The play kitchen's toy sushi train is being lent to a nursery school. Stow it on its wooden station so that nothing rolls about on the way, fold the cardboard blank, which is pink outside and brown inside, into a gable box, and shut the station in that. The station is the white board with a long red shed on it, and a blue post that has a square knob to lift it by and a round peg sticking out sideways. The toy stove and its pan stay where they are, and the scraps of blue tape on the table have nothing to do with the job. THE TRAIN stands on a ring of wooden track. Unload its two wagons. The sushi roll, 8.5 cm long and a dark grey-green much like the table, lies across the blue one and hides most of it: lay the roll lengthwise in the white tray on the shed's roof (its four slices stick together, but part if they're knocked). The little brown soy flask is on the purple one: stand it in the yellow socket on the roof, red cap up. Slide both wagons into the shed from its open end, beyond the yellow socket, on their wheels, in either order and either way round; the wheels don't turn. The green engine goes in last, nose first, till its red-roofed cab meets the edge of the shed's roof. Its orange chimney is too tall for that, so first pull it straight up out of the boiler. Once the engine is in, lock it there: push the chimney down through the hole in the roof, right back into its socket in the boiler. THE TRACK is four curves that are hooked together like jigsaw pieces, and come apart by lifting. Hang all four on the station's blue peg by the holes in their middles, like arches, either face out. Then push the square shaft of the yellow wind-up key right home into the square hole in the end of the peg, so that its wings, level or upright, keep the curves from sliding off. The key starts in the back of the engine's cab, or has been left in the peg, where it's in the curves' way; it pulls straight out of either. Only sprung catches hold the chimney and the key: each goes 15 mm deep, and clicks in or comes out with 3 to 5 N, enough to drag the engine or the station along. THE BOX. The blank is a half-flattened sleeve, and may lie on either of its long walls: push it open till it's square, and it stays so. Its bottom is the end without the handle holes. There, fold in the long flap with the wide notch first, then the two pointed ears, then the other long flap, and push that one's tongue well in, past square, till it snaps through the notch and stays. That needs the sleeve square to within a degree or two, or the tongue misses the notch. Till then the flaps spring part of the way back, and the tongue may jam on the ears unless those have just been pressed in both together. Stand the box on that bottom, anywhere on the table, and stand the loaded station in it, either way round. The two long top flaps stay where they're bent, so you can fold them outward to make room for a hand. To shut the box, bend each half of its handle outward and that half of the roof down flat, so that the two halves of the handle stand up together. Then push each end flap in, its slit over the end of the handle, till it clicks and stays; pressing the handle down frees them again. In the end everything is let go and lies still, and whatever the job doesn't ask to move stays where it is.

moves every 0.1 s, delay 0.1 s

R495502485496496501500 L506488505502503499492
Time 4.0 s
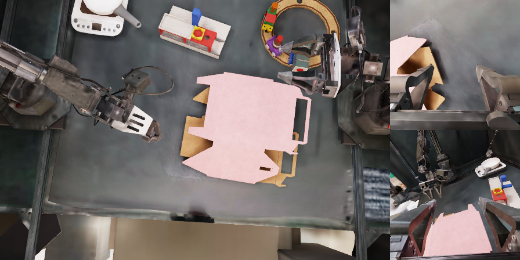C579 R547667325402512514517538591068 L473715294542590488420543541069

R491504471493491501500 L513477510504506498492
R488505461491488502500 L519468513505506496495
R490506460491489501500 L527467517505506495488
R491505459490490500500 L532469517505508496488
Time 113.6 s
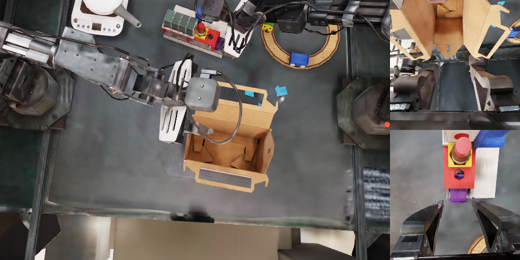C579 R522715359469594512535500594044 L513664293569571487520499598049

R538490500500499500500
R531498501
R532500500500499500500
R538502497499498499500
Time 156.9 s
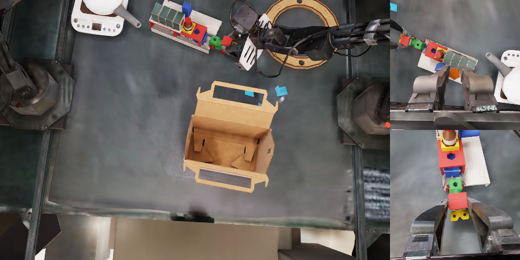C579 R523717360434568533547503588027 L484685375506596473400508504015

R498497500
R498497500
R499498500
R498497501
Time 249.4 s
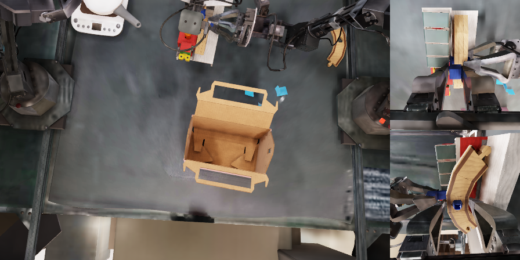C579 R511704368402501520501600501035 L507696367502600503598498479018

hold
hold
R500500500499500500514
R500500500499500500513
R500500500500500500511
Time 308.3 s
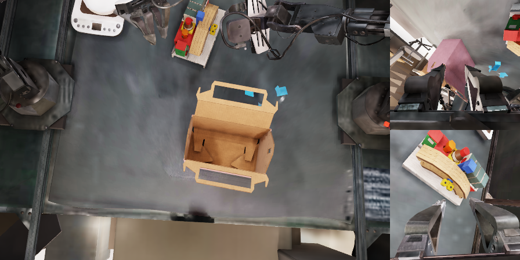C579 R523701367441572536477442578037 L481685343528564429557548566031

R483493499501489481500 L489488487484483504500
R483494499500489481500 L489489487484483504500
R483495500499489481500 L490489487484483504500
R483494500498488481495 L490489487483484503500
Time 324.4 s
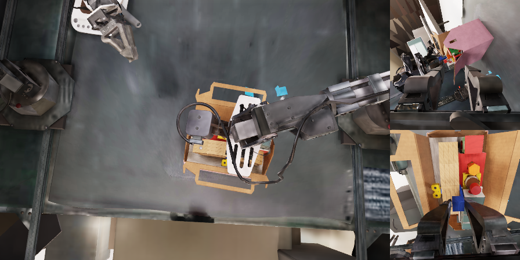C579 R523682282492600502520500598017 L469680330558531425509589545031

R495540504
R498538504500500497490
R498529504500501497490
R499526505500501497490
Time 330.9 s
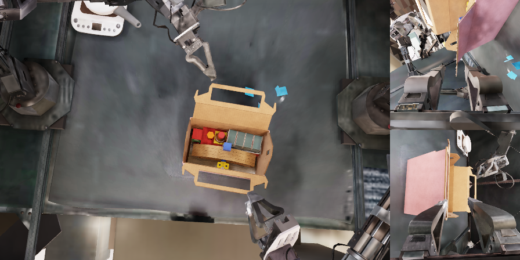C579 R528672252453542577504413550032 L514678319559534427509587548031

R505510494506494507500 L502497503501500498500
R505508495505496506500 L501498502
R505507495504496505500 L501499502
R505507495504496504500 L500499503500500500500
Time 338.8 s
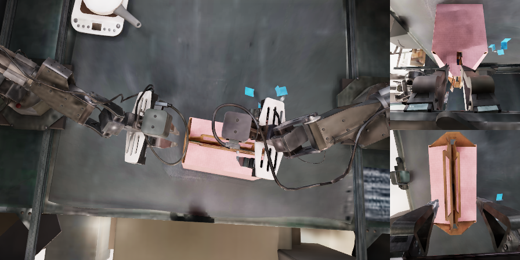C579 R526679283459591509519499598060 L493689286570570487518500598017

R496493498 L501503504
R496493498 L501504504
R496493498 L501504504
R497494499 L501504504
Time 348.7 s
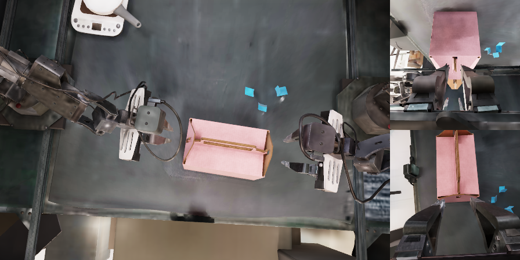C579 R550676277434574509517504598040 L490689289570571489516500599017

R497520505502501506493
R493522505502501504500
R493521504502501502485
R494519504503501500485
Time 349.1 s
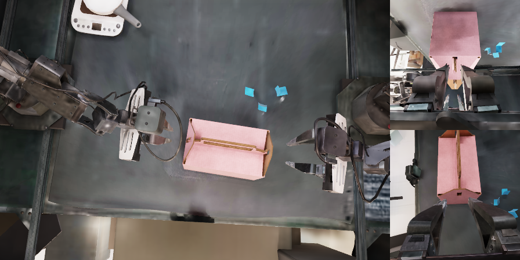C579 R552680277427568509516505599030 L490689289570571489516500599017

R494517505503502499492
R494515505503502498500
R494514505502502498500
R495514505502502498500
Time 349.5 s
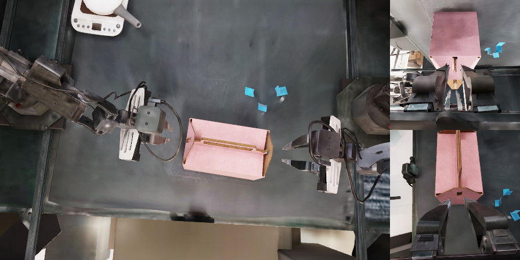C579 R551684277428568509516503599019 L490689289570571489516500599017

R495514505
R495513505
R496510505
R497507505
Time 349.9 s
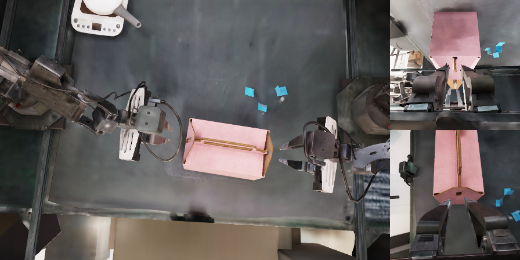C579 R550687277428569510516503599019 L490689289570571489516500599017

R497506504
R497506504
R497505504
R497505504
R498504503
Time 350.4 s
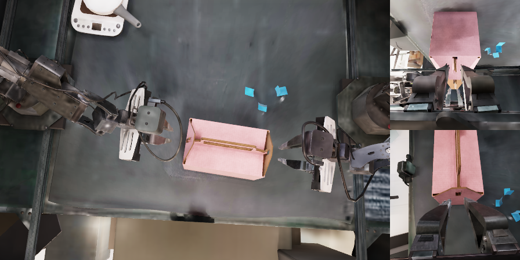C579 R550688278428569510517502599019 L490689289570571489516500599017

R499503502
hold
hold
hold
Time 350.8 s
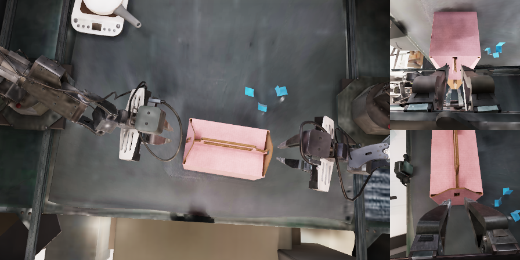C579 R549688278429569512518502598019 L490689289570571489516500599017

hold
R493500500
R486501502
R483499501
R483495499
R484496497
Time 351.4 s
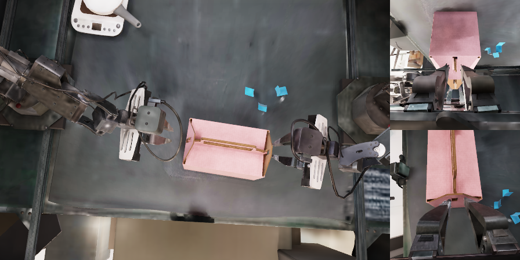C579 R546690280430570513519501598019 L490689289570571489516500599017

R484496497
R485498497
R485499497
R490497497
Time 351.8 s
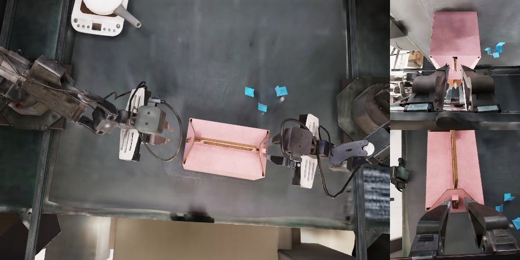C579 R542692281430570513519501598019 L490689289570571489516500599017

R494495497
R497495497
R499495497500500500500
R509494495
R517493493
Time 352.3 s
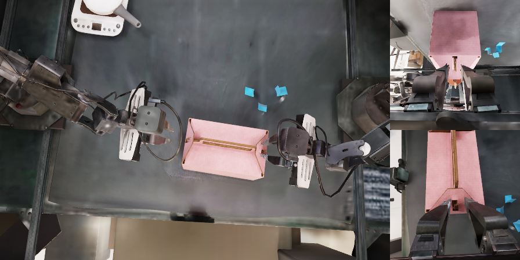C579 R541692281430570513519500598019 L490689289570571489516500599017

R521492491
R519495492
R516496495
R514496497
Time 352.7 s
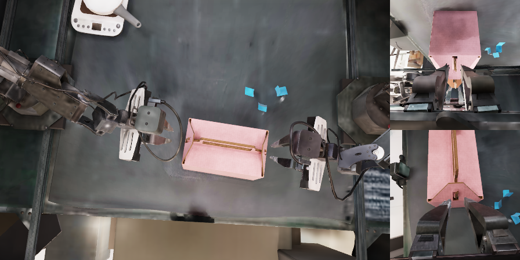C579 R547690279430570514519500598019 L490689289570571489516500599017

R513496497
R512496496
R511496497
R511496496
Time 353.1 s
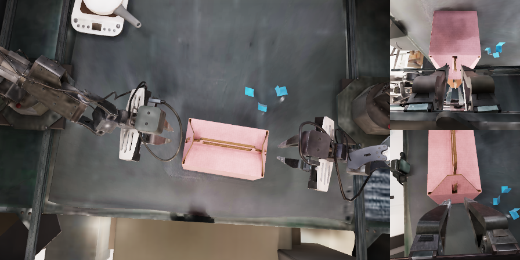C579 R550689279430570514519500598019 L490689289570571489516500599017

R510496496499499501500
R508497497
R505498497
R502498497
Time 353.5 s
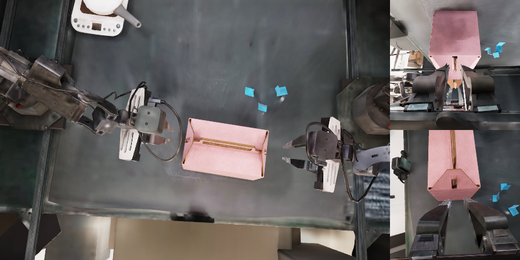C579 R553689279430570513519500598019 L490689289570571489516500599017

R502498497
R502498497
R502499497
R501499498
hold
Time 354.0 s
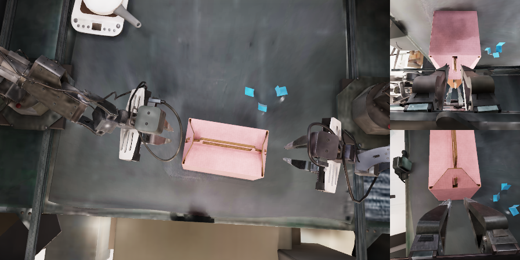C579 R553689278429570513519501598019 L490689289570571489516500599017

hold
hold
R505491500501499499514 L494489500500500500516
R510482502502500498514 L489478500500500501516
R512469499501500498529 L483465500500500500529
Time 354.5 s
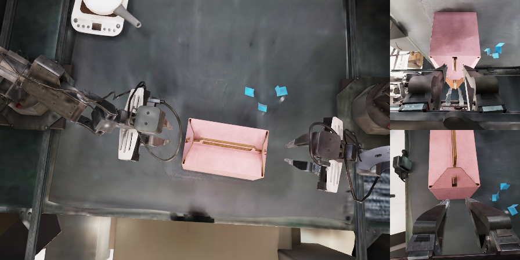C579 R555688279430570513518499598028 L489688289569572489516500599028

R512459495499499500522 L480460501499500499522
R508458494497500501526 L481464502499500499527
R505461493497500502517 L484469504499500499517
R501475494497500502509 L490481503499500499509
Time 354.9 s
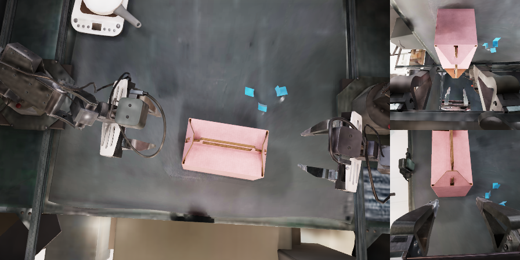C579 R559676278430570514518499598064 L482677289569571489516499599064

R499487496 L496491502
R498494496 L499495500
R498495497 L500496500
R498495497 L500498501
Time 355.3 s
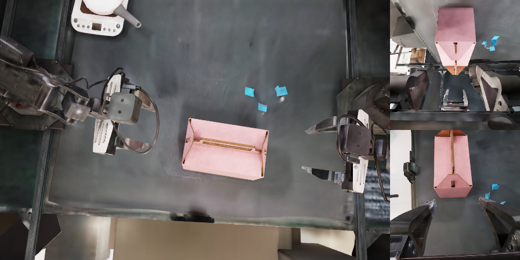C579 R559672278429570513518500598068 L481674290569571489516500599068

R498495497 L500497500
R499496498 L500497500
R499498498 L500498500
hold
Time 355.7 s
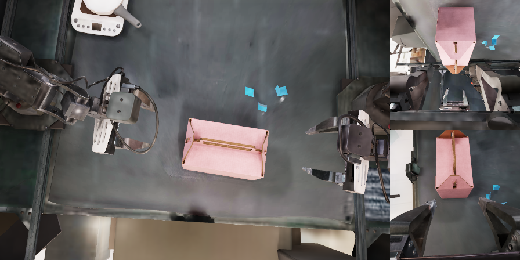C579 R559671277429569512518501598068 L481673290570571488516500599068

hold
hold
hold
hold
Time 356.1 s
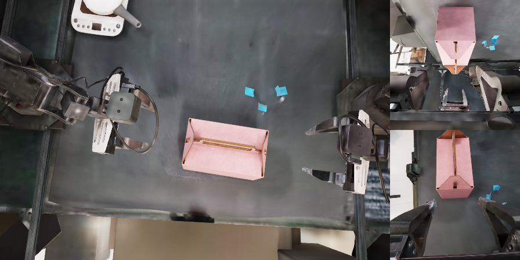C579 R559671277429569512518502598068 L481673290570571488516500599068

hold
hold
hold
hold
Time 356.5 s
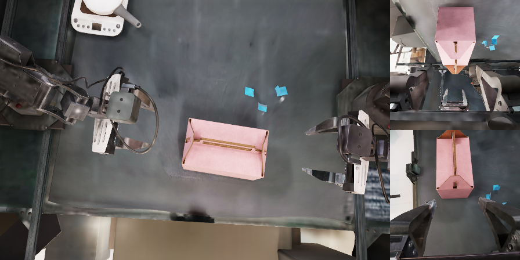C579 R559671277429569512518501598068 L481673290570571488516500599068

hold
hold
hold
hold
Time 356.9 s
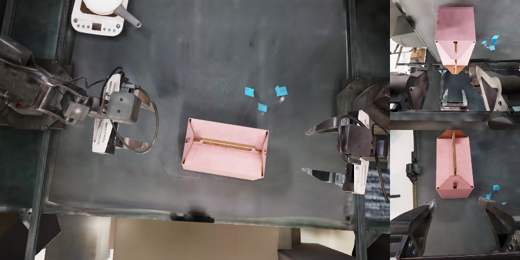C579 R559671277429569512518501598068 L481673290570571488516500599068

done
